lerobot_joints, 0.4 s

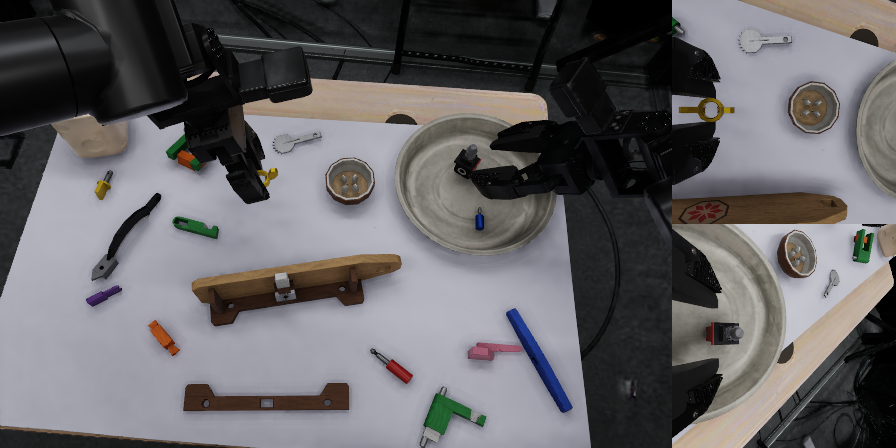R joints -43 -42 36 -93 -22 49 47, 576 -166 82, 36 61 -71, 86 -52 -1, 52. L joints 68 145 59 -91 65 47 -39, 510 154 108, 4 -23 -97, -97 -23 1, 25. Camera 155 21 759, 41 3 -91, 7 -100 0
{"right_j1.pos": -43.4, "right_j2.pos": -42.2, "right_j3.pos": 36.0, "right_j4.pos": -92.6, "right_j5.pos": -22.4, "right_j6.pos": 48.5, "right_j7.pos": 47.4, "right_grip.pos": 63, "left_j1.pos": 67.6, "left_j2.pos": 144.8, "left_j3.pos": 58.9, "left_j4.pos": -91.3, "left_j5.pos": 64.7, "left_j6.pos": 47.2, "left_j7.pos": -39.2, "left_grip.pos": 30}

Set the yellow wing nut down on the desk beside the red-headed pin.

{"right_j1.pos": -43.4, "right_j2.pos": -42.2, "right_j3.pos": 36.0, "right_j4.pos": -92.6, "right_j5.pos": -22.4, "right_j6.pos": 48.5, "right_j7.pos": 47.4, "right_grip.pos": 62, "left_j1.pos": 62.1, "left_j2.pos": 143.1, "left_j3.pos": 64.5, "left_j4.pos": -101.5, "left_j5.pos": 75.9, "left_j6.pos": 58.2, "left_j7.pos": -30.5, "left_grip.pos": 0}
